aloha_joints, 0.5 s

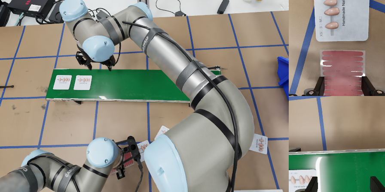R joints 124 -39 45 -97 -91 40, 613 194 130, 0 0 -100, -10 -100 0, 83. L joints -115 -92 -145 -32 92 45, 241 119 9, 0 0 -100, -94 -35 0, 59. Camera 173 -22 811, 41 4 -91, -2 -100 -5
[-2.007, -1.612, -2.538, -0.555, 1.600, 0.777, 0.68, 2.167, -0.674, 0.781, -1.686, -1.582, 0.691, 0.94]

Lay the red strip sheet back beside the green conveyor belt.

[-2.005, -1.518, -2.508, -0.679, 1.600, 0.779, 0.57, 2.167, -0.674, 0.781, -1.686, -1.582, 0.691, 0.94]
